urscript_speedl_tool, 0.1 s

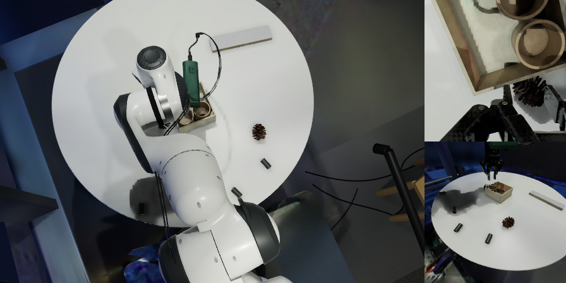R -135 1112 403, 1 100 0, 5 0 -100, 40. Camera 1212, 0 97 25, 100 0 0

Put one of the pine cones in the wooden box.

speedl(in_tool([-0.039, 0.020, -0.002, 0.00, 0.01, 0.09]), a=5)
rq_move(139)
